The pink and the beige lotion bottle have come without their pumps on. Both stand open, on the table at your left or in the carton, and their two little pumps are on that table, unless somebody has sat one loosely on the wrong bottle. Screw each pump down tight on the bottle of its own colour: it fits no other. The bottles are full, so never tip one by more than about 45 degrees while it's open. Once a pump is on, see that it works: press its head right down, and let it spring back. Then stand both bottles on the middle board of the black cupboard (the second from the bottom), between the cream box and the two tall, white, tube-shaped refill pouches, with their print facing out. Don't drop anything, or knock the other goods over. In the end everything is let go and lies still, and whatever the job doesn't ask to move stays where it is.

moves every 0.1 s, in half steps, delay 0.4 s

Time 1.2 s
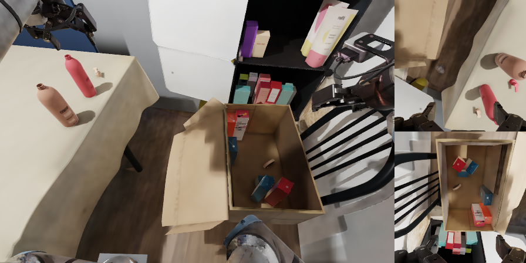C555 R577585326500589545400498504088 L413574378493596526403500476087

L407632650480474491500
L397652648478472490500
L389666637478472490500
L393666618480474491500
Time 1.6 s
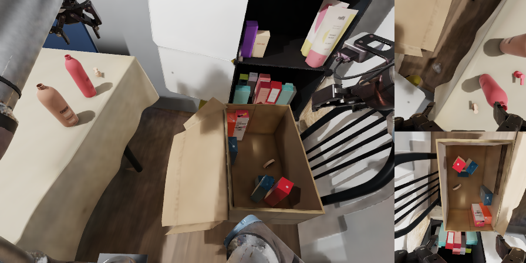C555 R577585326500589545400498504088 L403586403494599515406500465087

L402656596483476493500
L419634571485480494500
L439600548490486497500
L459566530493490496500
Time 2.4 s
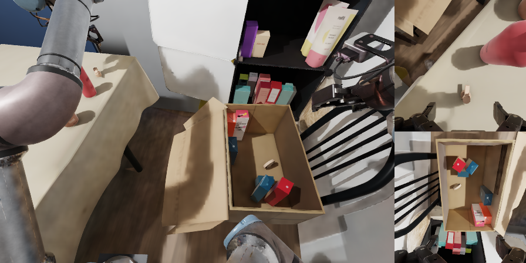C555 R577585326500589545400498504088 L382619429499600500415499448087

L497504501
hold
hold
hold
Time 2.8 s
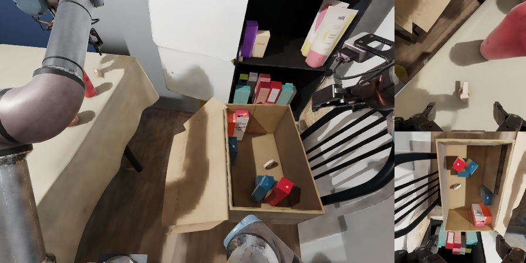C555 R577585326500589545400498504088 L381621430500600500415499447087

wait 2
L501510498500498500465
L501522498500494500465
L502534497500492500465
L502538497500490500490
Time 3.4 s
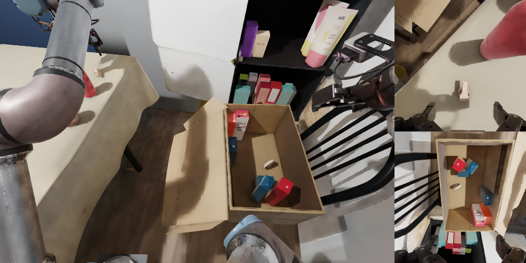C555 R577585326500589545400498504088 L380621430500600500416500446087

L501538494500488500481
L501538494500488500500
L501534494500490500500
L502530497500492500500
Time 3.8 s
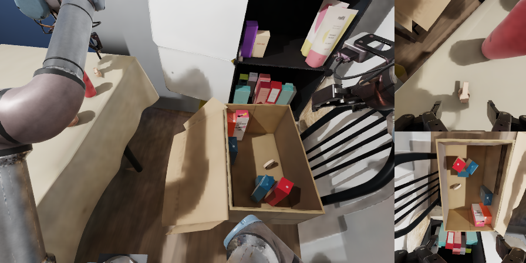C555 R577585326500589545400498504088 L380624430500600500417499445064

L502528497
L501524498
L501522498
L501520498
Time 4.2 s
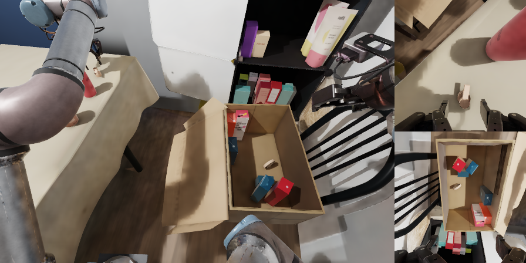C555 R577585326500589545400498504088 L380630429500600499420499440053

L501518498
L501514498
L501512498
L501510498500498500500
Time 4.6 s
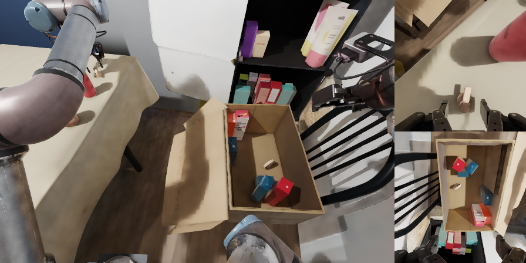C555 R577585326500589545400498504088 L380633429500600499420499439053

L501510498
L501508498
L501508498
L501506498
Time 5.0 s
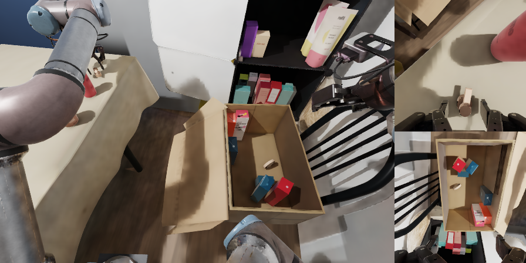C555 R577585326500589545400498504088 L380635429500600499421499439053

L501506498
L501504498
L501504498
L501504498
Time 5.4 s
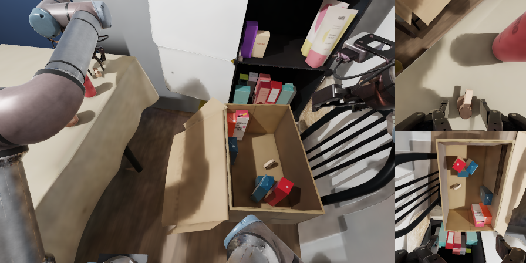C555 R577585326500589545400498504088 L380637429500600499421499439053

L501504498
L501504498
L501504498
L501504498
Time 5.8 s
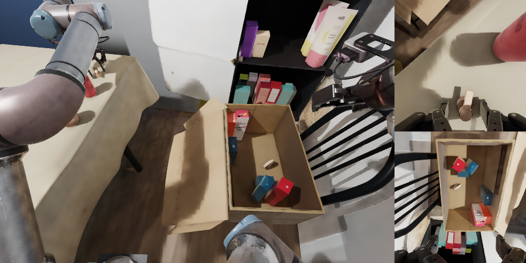C555 R577585326500589545400498504088 L380638429500600499421499439053

L501504498
hold
L501500498502498501460
L501498498502498501460
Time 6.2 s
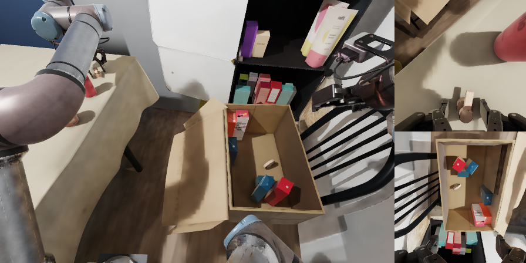C555 R577585326500589545400498504088 L380639429500600499421499439053

L501496498500498500460
L501496498
L501498498500500500464
L501498498500500500475
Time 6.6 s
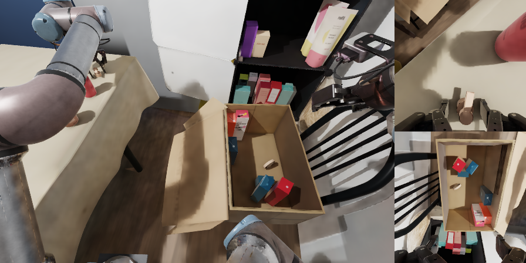C555 R577585326500589545400498504088 L380640429500600499421499438052

L500498500500500500475
L500498500500500500475
hold
hold
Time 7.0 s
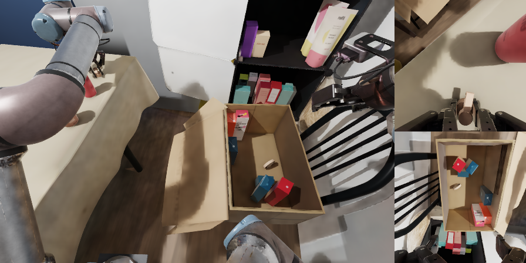C555 R577585326500589545400498504088 L380639429500600499422499438026

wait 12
L499488497500504500490
L497454489500514500490
L495404476500530500490
L492348458500546500490
L489296436503560499490
L490266415502570501490
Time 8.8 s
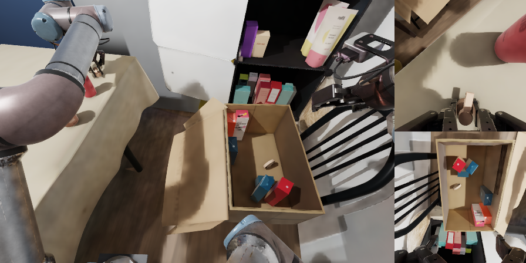C555 R577585326500589545400498504088 L380639429500600499421499439026

L491310428502556501490
L493306417502558501490
L494316411500556500490
L496326407500554500490
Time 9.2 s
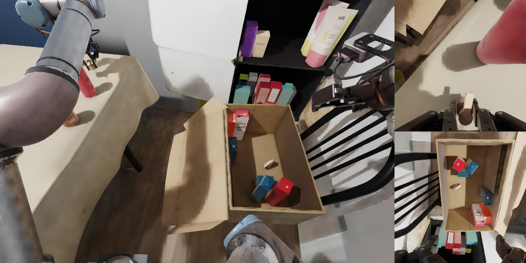C555 R577585326500589545400498504088 L380621424500600499410499456026

L497356419500546500490
L498400441500532500490
L499438462503520499490
L499464478503510499490
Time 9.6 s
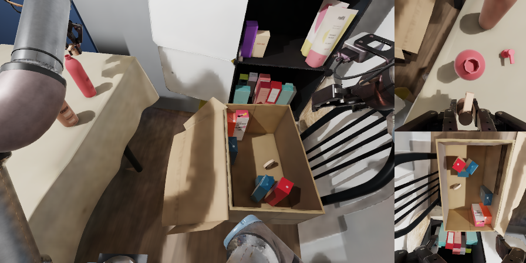C555 R577585326500589545400498504088 L379601415500600499403499476026

L500480488
L500488493
L499494497
L499494497
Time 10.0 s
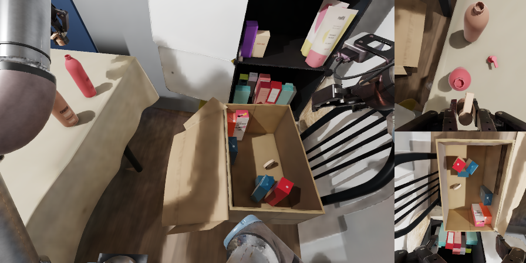C555 R577585326500589545400498504088 L379587407500600499400499492026

hold
hold
hold
hold
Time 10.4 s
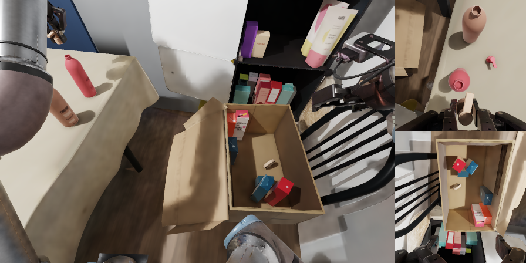C555 R577585326500589545400498504088 L379586407500600500400500493026

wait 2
L500502500499502502490
L500500493499508502490
L497498482499518502490
L493496468500530500490
L492492454500544500490
L489492440500554500490
L488492426500564500490
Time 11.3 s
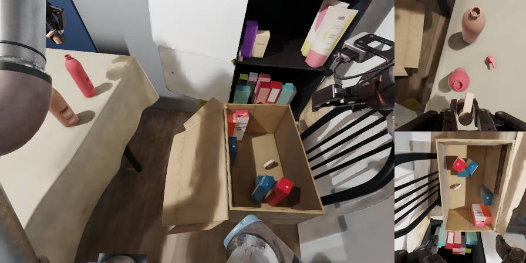C555 R577585326500589545400498504088 L378586406500600500400500493026

L486494413500574500490
L486498401500580500490
L487504392500584500490
L489510385500588500490
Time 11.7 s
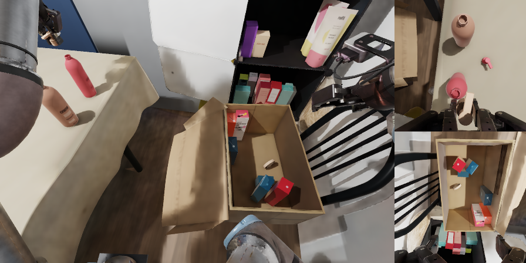C555 R577585326500589545400498504088 L378585401500600500400500510026

L491516381500588500490
L492520379500586500490
L494524380500584500490
L495528386500578500490
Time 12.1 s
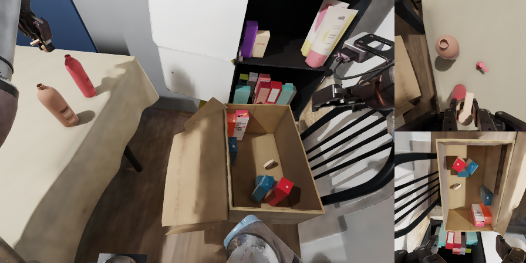C555 R577585326500589545400498504088 L376585390500600500409500541026

L497530394500570500490
L499528407500560500490
L499526423500550500490
L500520444500536500490
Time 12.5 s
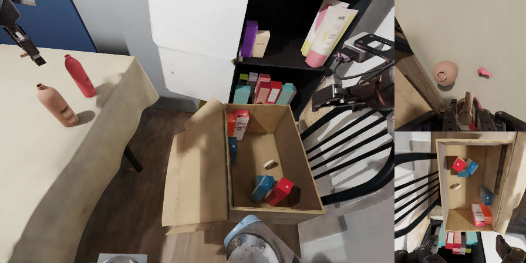C555 R577585326500589545400498504088 L375587376500600500429500571026

L500512465500524500490
L499508478500514500490
L499504490500506500490
L499502495
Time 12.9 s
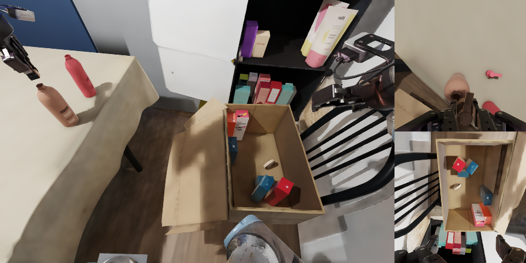C555 R577585326500589545400498504088 L375590364500600500450500587026

hold
hold
hold
hold
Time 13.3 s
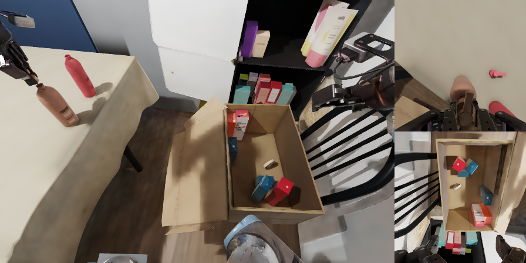C555 R577585326500589545400498504088 L375591361500600500457500590026

R495500501
R482502508500498507500
R459504515500494516500
R432508525501492526500
R401508534498488538500
R370506540498484550500
R338502542496482562500
R311494542492482572500
